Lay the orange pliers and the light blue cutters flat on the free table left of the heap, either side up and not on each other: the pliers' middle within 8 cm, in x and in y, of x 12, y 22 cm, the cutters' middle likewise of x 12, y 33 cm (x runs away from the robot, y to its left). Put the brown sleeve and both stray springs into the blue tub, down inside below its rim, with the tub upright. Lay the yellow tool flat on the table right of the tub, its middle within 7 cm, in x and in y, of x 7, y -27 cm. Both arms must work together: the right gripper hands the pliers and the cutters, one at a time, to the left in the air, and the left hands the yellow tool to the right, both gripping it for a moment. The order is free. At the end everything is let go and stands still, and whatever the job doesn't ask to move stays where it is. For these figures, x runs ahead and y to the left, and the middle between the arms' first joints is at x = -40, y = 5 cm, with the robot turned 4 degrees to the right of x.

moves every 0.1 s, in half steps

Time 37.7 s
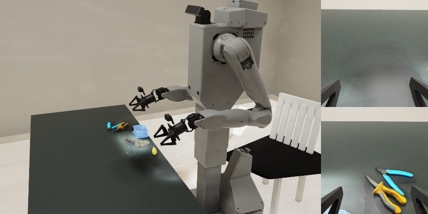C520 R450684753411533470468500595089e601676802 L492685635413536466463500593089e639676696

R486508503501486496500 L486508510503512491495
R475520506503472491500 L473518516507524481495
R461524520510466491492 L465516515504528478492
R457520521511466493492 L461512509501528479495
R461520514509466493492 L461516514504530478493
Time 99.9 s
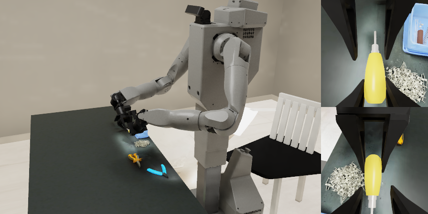C520 R452698694540561432414500449036e505667809 L456700689464571561586500551025e574652609

R512516491
R509516493
R508512496500502500464
R504510499500502500464
R502508501502502501479
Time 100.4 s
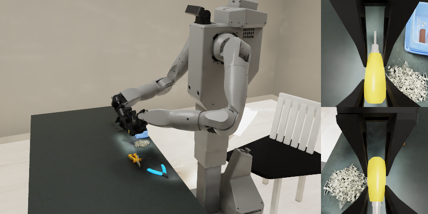C520 R453700693541561431414500449021e506668808 L456700688463571560586501551025e574652609

R501508503502500501480
R499506502502500501480
R499506502502502501480
R500504500
R500504500
R499504502
R499504502
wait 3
L500500500500500500524
L500500500500500500524
L500500500500500500521
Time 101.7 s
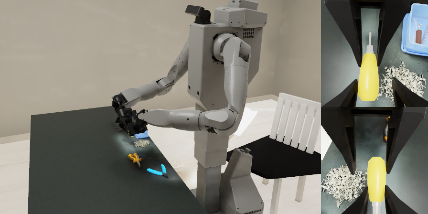C520 R453701693538562432413498450021e507668808 L457700689465571562586499551045e574652609

R507494498 L496502494497498501505
R503496499 L496502494
R503498499 L495500496
R500498500
R493500525500502500490 L504490489
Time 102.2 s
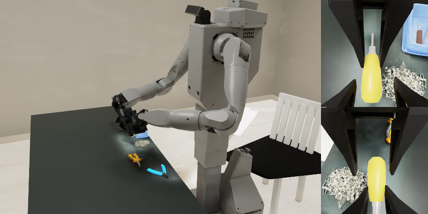C520 R453700693539561431413500450021e507668809 L456700689464571561586499551048e574652609

R487502553500506500490 L511480481
R482506574500508500490 L513474475
R480510580502508501490 L515478469
R482510574502508501490 L516480472
R483506570500508500490 L518480474
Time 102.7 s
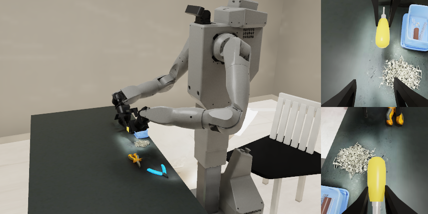C520 R449702709535561429410500456021e510666820 L459694683463570561586501551048e577648605

R486506569500508500490 L516482474
R485508571500508500490 L516484474
R484508573499508502490 L516486474
R484508573499508502490 L516488474
R485508571502508501490 L513490475
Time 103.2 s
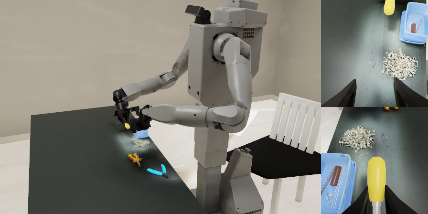C520 R444703726530561427407500463021e514663831 L461690677463571560586500552048e581645601

R485506571502508501490 L513490475
R483504570500508500490 L513490477
R483506570500508500490 L513490477
R483510570502508501490 L513492477
R484512573502508501490 L514492479
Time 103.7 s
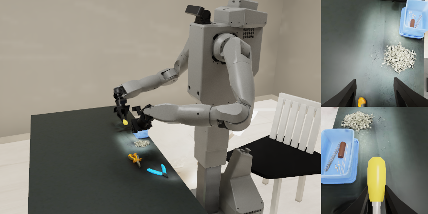C520 R440704743525561425405500469021e518659840 L464687671463571560586500552048e584641598

R485520571500508500490 L514494479
R484528569500506500490 L511494481
R490546552 L511494481
R494558534 L511494483
R497548514 L511494483
